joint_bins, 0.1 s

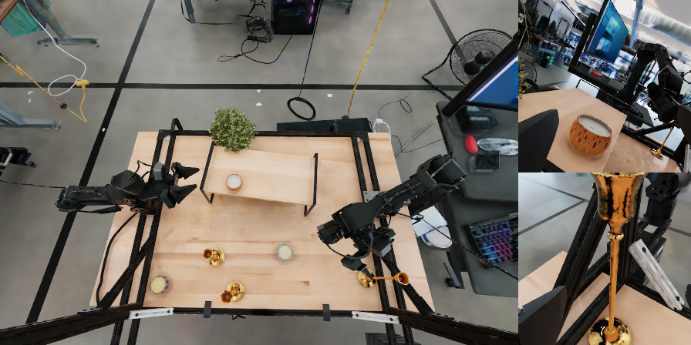R joints 27 86 50 -72 -64 -112, -221 -356 175, -74 -53 -41, -59 81 2, 79. L joints 3 1 1 10 -11 -26, 38 225 243, 22 -96 16, -88 -12 46, 80. Camera -252 7 928, 42 1 -91, 2 -100 0

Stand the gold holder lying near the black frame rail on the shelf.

135 123 122 140 125 140 183 128 128 128 128 128 128 255
